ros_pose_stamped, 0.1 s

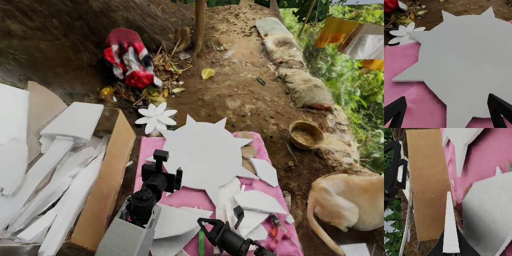R 329 28 95, 60 75 -28, -16 -24 -96, 6. L 494 147 154, 82 -18 -54, -22 -98 -1, 89. Base. Camera 159 61 767, 65 -1 -76, -1 -100 0
right_pose: {position: {x: 0.3288, y: 0.0276, z: 0.0949}, orientation: {x: -0.759, y: 0.255, z: -0.204, w: 0.563}}
right_gripper: {position: 0.0063}
left_pose: {position: {x: 0.4943, y: 0.1473, z: 0.1542}, orientation: {x: 0.872, y: -0.100, z: 0.477, w: 0.049}}
left_gripper: {position: 0.0887}
base: {forward: 0.0000, left: 0.0000, turn_left: 0.000}

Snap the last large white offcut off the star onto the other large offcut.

right_pose: {position: {x: 0.3290, y: 0.0291, z: 0.0808}, orientation: {x: -0.761, y: 0.254, z: -0.205, w: 0.561}}
right_gripper: {position: 0.0454}
left_pose: {position: {x: 0.4933, y: 0.1419, z: 0.1543}, orientation: {x: 0.872, y: -0.099, z: 0.476, w: 0.056}}
left_gripper: {position: 0.0900}
base: {forward: 0.0000, left: 0.0000, turn_left: 0.001}
